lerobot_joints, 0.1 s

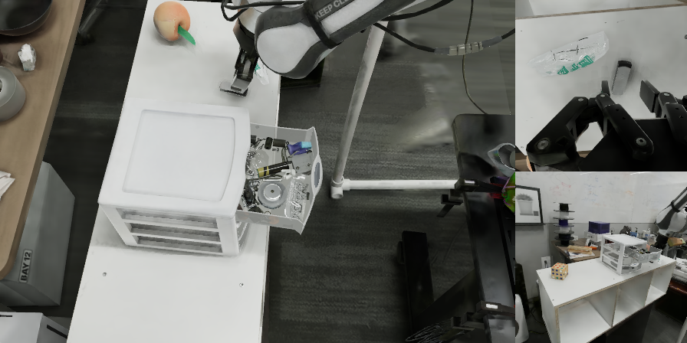R joints -15 34 -6 -109 18 157 -31, 646 -247 46, 26 -2 -97, 9 100 0, 44. Camera 566 360 846, 4 -45 -89, -100 -7 0
{"j1.pos": -15.1, "j2.pos": 34.3, "j3.pos": -6.3, "j4.pos": -108.9, "j5.pos": 18.4, "j6.pos": 157.2, "j7.pos": -31.5, "grip.pos": 50}

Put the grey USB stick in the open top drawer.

{"j1.pos": -14.4, "j2.pos": 35.6, "j3.pos": -6.7, "j4.pos": -109.3, "j5.pos": 19.0, "j6.pos": 159.0, "j7.pos": -29.8, "grip.pos": 50}
